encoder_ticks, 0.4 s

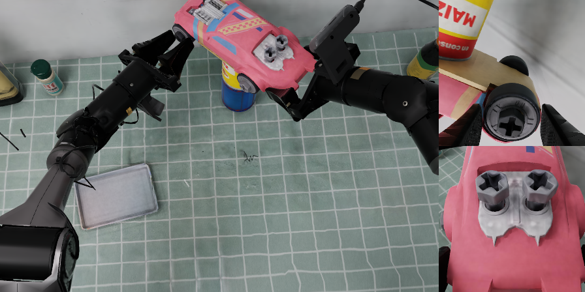R joints 12 96 -80 39 38 -53, 439 -104 251, 55 53 -64, 69 -72 0, 92. L joints -8 120 -75 52 -53 116, 529 80 221, 68 -73 -2, 66 62 -42, 41. Camera 91 49 953, 32 -3 -95, -10 -100 0
2189,3136,1141,2495,2478,1442,92,1960,3415,1195,2642,1445,3365,41

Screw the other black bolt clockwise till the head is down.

2189,3136,1141,2495,2478,1442,82,1960,3416,1193,2631,1444,3371,42
